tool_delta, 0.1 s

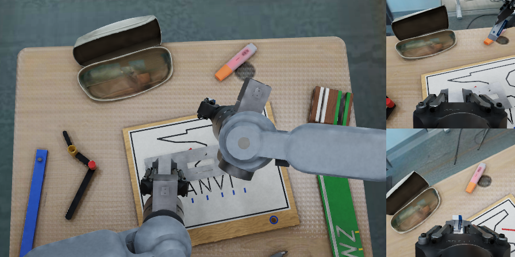R 34 1148 392, -19 85 49, 90 35 -26, 16. L -60 1219 289, -3 75 66, 100 7 -2, 27. Camera 1324, 0 96 29, 100 0 0

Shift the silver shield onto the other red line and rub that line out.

R500500500500500500490 L494486502502486493501
